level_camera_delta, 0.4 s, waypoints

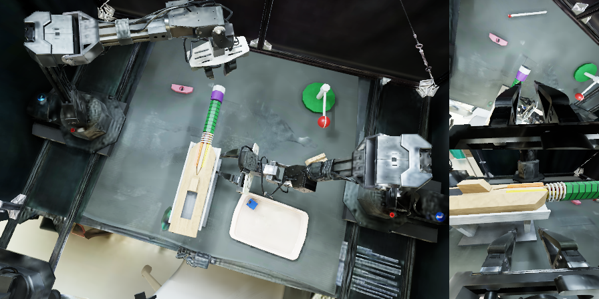R -16 875 182, -91 33 24, 26 1 97, 44. L -16 733 405, 0 100 3, 95 -1 30, 28. Camera 936, 0 97 25, 100 0 0

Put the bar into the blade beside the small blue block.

R502506493500498498499 L486518540500460500501
